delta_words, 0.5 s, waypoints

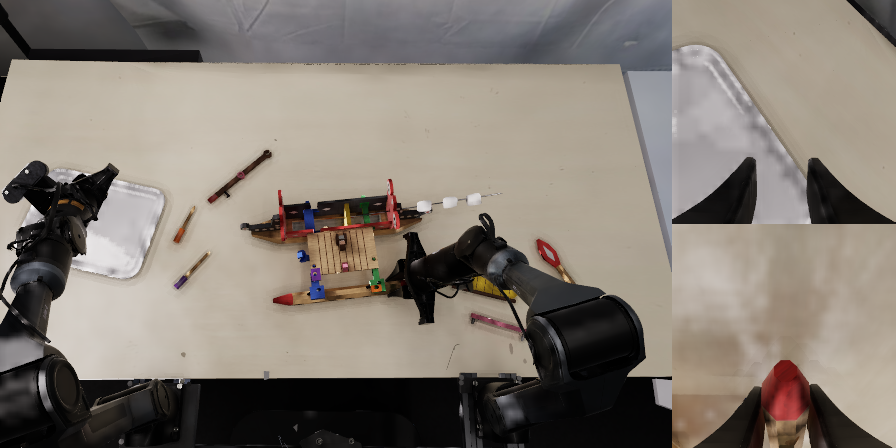R 128 898 205, -49 87 -6, 12 0 -99, 22. L -421 786 353, -23 69 68, 73 -33 59, 24. Camera 933, 2 94 34, 100 -2 0

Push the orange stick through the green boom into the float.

R right 0 tipaway 0 close 22 L left 1 down 35 near 10 tipnear 1 cw 18 tipleft 18 open 1
